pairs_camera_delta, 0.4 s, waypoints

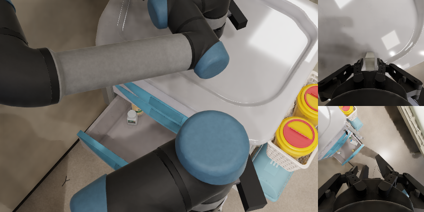R 52 176 658, -2 47 88, 23 86 -46, 85. L 126 -143 1101, 0 46 89, 42 80 -42, 45. Camera 973, 0 -47 -88

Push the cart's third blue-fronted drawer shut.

R: position x=+0 y=+0 z=+0 | L: position x=+0 y=-5 z=-11 grip=+7
